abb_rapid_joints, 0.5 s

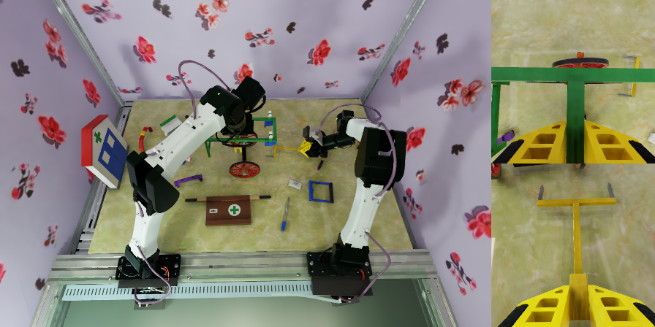R joints -8 127 87 -48 -52 -90, 427 -244 43, 15 77 -62, 99 -16 3, 13. L joints -44 122 129 -74 -17 -37, 392 14 223, 46 -3 -88, -4 -100 2, 12. Camera -106 -5 847, 50 -1 -86, -1 -100 0
T_ROB_R: MoveAbsJ [-7.8,127.4,87.1,-47.9,-51.7,-90.2], vmax, fine, tool0;
T_ROB_R: g_MoveTo 13.4;
T_ROB_L: MoveAbsJ [-43.7,121.8,129.2,-74.5,-17.0,-36.8], vmax, fine, tool0;
T_ROB_L: g_MoveTo 12.0;

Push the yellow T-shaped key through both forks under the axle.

T_ROB_R: MoveAbsJ [-8.2,132.4,96.6,-69.5,-53.4,-108.8], vmax, fine, tool0;
T_ROB_R: g_MoveTo 0.0;
T_ROB_L: MoveAbsJ [-45.5,124.9,124.9,-67.8,-20.9,-40.9], vmax, fine, tool0;
T_ROB_L: g_MoveTo 0.0;
